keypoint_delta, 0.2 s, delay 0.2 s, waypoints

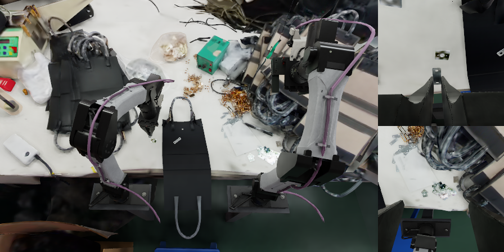R 305 598 435, 2 88 47, 100 -1 -2, 87. L -167 851 413, -1 100 -1, 99 1 -17, 10. Camera 913, -1 89 46, 100 1 0

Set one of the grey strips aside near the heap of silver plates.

R500500500 L470540533493499491508500507
